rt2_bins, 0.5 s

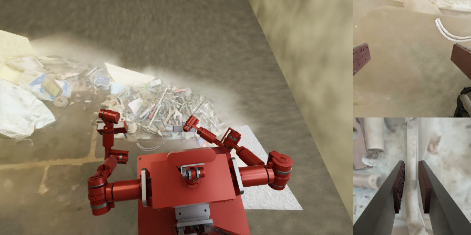R 476 -26 21, 38 4 -92, -10 -99 -9, 14. L 385 410 222, -5 1 -100, -1 -100 -1, 94. Camera -113 49 1395, 45 -3 -89, -11 -99 -2

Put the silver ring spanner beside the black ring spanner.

0 112 120 130 129 127 142 255 128 128 128 128 128 128 0
